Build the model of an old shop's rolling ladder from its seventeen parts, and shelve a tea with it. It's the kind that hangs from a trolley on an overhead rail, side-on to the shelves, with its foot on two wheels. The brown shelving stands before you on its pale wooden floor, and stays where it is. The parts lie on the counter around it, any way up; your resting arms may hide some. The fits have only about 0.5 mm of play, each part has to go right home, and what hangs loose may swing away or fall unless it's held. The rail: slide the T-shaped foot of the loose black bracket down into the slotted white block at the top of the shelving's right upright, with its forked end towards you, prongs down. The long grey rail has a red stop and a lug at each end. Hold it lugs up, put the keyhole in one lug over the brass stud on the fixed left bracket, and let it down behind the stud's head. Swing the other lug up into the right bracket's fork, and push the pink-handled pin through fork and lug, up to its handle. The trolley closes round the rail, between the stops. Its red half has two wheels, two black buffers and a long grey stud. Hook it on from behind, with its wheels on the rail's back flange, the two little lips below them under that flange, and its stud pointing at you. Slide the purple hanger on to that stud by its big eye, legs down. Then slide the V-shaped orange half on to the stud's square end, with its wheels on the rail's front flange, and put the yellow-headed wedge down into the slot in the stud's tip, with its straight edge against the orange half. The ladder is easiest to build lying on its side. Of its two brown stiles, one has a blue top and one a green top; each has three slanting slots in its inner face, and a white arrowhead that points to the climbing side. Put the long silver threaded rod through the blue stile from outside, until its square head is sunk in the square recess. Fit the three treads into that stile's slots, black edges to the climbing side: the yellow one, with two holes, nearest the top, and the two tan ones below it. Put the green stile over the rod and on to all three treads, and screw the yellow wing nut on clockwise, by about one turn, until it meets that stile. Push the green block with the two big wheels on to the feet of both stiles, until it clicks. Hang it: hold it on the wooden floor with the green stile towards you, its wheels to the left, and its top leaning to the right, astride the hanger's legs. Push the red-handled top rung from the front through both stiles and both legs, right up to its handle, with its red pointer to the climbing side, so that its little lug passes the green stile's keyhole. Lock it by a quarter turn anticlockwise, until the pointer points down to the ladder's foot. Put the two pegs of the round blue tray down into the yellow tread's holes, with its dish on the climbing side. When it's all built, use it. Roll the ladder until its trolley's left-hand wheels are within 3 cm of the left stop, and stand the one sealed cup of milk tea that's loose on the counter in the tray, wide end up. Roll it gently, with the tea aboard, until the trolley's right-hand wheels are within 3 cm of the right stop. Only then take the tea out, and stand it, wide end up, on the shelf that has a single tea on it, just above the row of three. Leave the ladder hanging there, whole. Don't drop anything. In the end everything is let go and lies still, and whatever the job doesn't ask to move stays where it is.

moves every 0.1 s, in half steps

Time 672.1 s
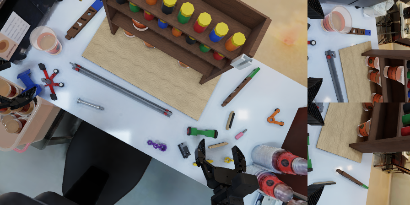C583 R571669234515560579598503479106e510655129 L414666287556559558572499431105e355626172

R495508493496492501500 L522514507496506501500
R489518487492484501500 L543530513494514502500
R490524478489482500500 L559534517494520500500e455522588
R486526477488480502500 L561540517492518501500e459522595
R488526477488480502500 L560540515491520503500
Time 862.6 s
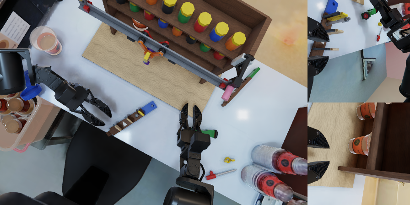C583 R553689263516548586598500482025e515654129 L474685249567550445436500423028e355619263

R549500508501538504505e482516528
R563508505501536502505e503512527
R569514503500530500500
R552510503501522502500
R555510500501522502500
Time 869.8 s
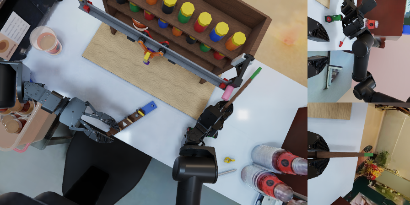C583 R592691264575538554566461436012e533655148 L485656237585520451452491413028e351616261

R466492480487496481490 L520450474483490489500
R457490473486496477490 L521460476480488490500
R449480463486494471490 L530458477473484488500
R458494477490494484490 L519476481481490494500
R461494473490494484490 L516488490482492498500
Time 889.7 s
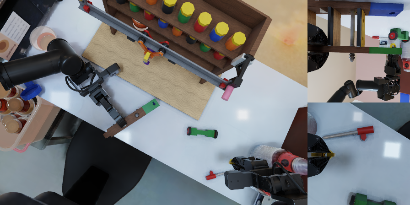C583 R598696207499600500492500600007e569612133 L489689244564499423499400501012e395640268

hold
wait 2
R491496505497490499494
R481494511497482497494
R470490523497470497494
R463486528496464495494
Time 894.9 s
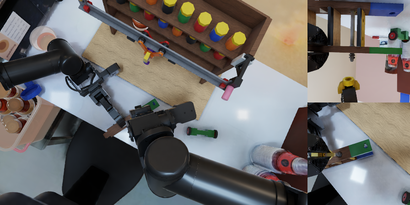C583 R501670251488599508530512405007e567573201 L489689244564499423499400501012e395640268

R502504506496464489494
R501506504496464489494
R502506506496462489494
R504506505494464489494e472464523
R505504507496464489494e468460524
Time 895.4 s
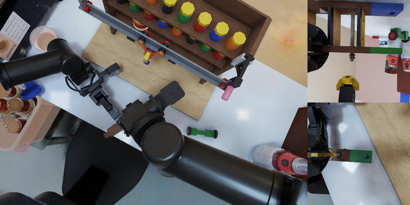C583 R500671252495600502562505421007e562567206 L489689244564499423499400501012e395640268

R507504508498466488494
R506508504497470491494
R505514502498484494494
R505518502e474474516
R502520499e472470516
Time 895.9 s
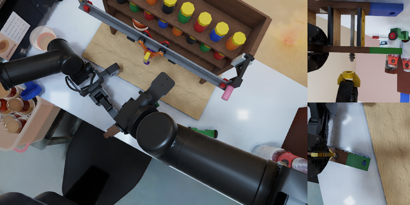C583 R500674253499600500574501433006e557562210 L489689244564499423499400501012e395640268

R509514501
R506512500
R503512501
R502514499e481486511
R502514499e479482512
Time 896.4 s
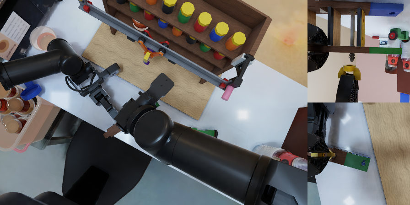C583 R500677253499600500574501433006e554560212 L489689244564499423499400501012e395640268

R506508500
R504504501
hold
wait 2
Re480478505
Re461458510
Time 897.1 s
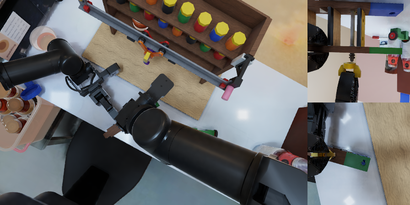C583 R500678253499600500574500433006e550557214 L489689244564499423499400501012e395640268

R505498502e449448512
R508498504e446450510
R510498503e448456508
R509498501
R507498502
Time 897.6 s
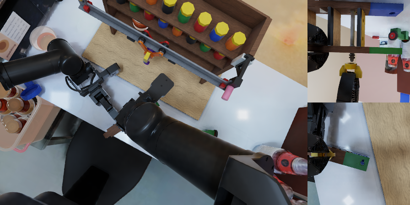C583 R501678253500600500574500433006e540548216 L489689244564499423499400501012e395640268

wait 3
R502500499
R503502501503502501495
R503506501e534526494
R501510497e541536496
R492514494
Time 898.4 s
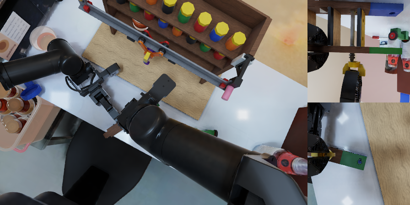C583 R502679254500600502573501432006e544551215 L489689244564499423499400501012e395640268

R494512496
R497512499
R498512501e522528501
R499508498e521526499
R497504499
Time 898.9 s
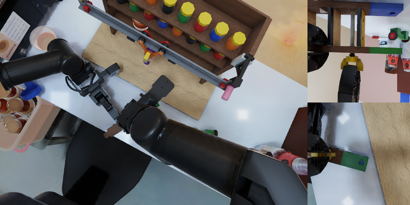C583 R501681254500600501573501432006e547555216 L489689244564499423499400501012e395640268

hold
hold
R500502500500528500504
R499502498500558500500
R497502499500566500500
R497502499500566500500e518546509
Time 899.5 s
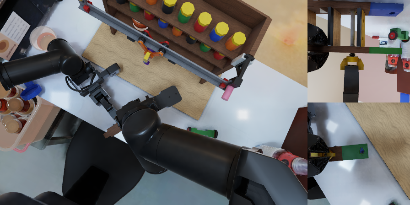C583 R501681253501600501541501409007e548559217 L489689244564499423499400501012e395640268

R497502499500566500500e519556510
R496502499500566500500
R496502499500566500500
R496502499500566500500
R496502501499568503500
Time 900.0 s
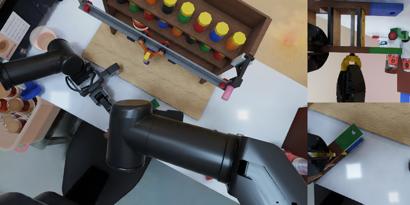C583 R501682253502600501480502402007e550573220 L489689244564499423499400501012e395640268

R496502501499568503500
R496502501499568503500
R498504501499568503500e497496503
R501504502499570503500e497464499
R503504501497570499500
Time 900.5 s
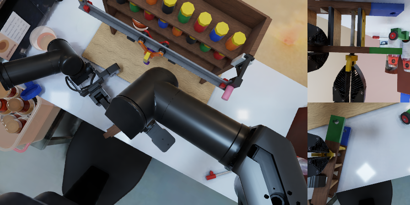C583 R500682254501600500426501433007e552579220 L489689244564498423499400502012e395640268

R503504501497568499500
R503504501500568500500
R504504501500568500500
R504504499500566500500
R501504497500568500500
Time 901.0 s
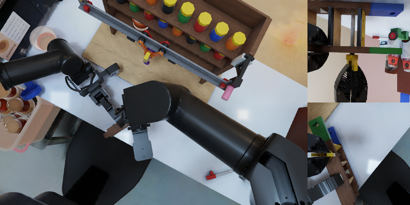C583 R500682254501600498401501490007e556577216 L489689244564498423499400501012e395640268

R501504497500568500500
R501504497500566500500
R501504497500566500500e520500478
R501504497500568500500e517502481
R501502497500566500500
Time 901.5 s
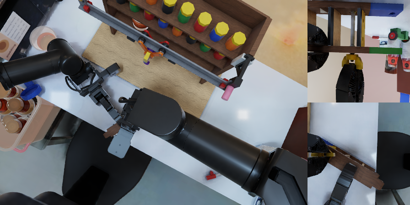C583 R500682255500600498411501545007e562578210 L489689244564499423499400501012e395640268

R501504496500566500500
R501504496500566500500
R499502496500566500500
R499502498501568502500
R499504498501568502500
